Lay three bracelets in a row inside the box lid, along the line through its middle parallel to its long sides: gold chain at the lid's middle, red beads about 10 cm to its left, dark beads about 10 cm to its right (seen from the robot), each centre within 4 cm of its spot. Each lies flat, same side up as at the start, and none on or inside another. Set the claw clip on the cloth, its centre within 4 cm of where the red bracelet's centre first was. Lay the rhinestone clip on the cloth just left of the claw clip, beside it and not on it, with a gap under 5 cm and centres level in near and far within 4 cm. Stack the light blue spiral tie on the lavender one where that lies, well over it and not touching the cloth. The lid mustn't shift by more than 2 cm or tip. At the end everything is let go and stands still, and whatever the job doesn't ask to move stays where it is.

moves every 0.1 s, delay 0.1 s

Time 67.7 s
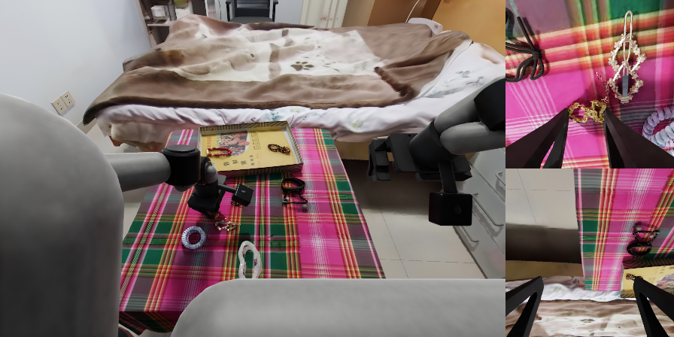C546 R566584322502595532400501502089e622551246 L472635337500600500480500402035e420542278

L503471515
L503469515
L502474512
L503485504
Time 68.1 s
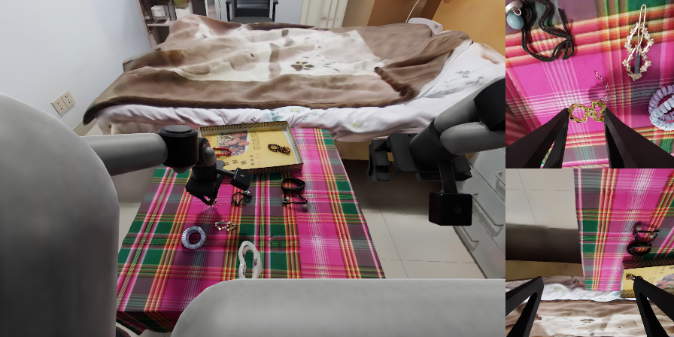C546 R566584322502595532400501502089e622551246 L472626342500600500480500402035e420539279

L502494501
L502497500
L501498500
L501498500
L501498500
L501498500
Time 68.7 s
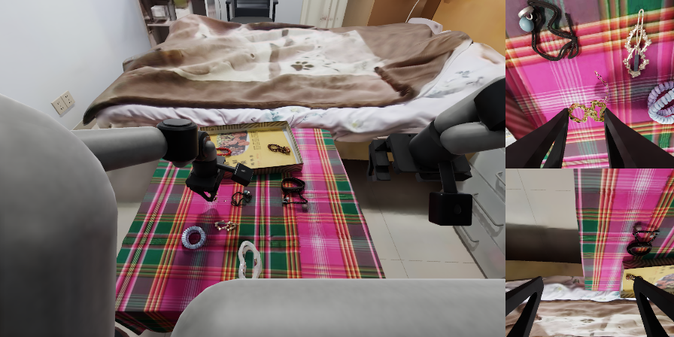C546 R566584322502595532400501502089e622551246 L472624342500600500480500402035e420538279

hold
hold
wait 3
L501489504501499500500
L503478509503499500500
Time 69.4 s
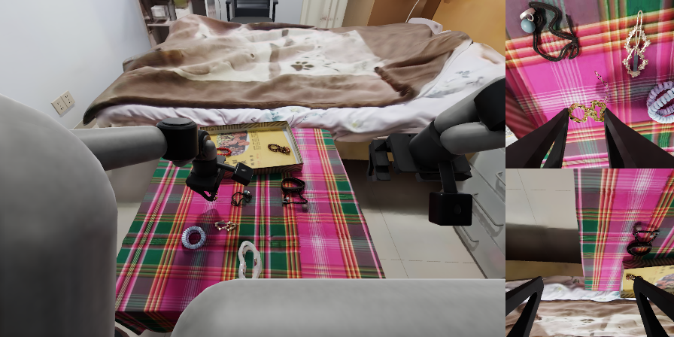C546 R566584322502595532400501502089e622551246 L473623342501600500479500402035e421538279

L506479523504499500500
L508489532504499500500
L511497536504499499500
L513500534503499499500
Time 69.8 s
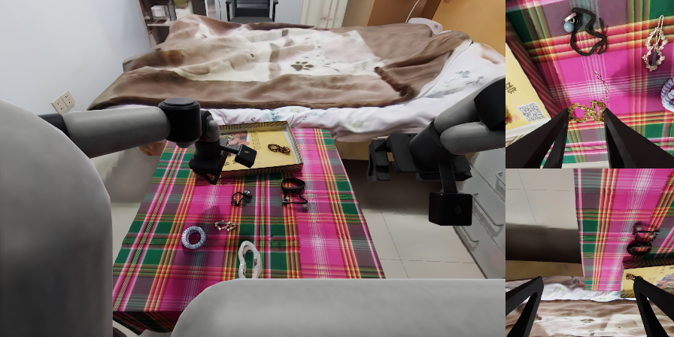C546 R566584322502595532400501502089e622551246 L475615352501600505480505402035e423537282

L514502535503500499500
L515503536503500500500
L510504521
L511503521502500499500
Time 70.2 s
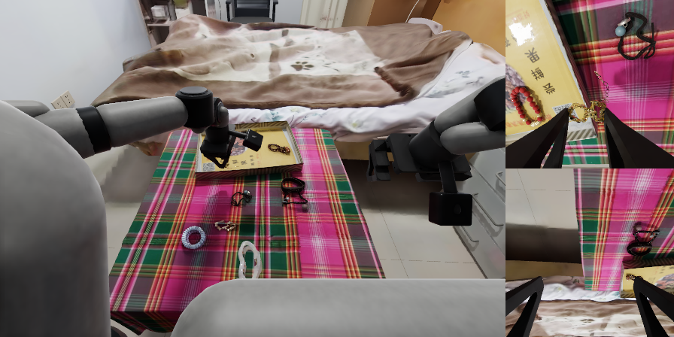C546 R566584322502595532400501502089e622551246 L479615365502600510481510402035e429542290

L511503528503500499500
L513502536504499500500
L511503520
L512504520502500499500
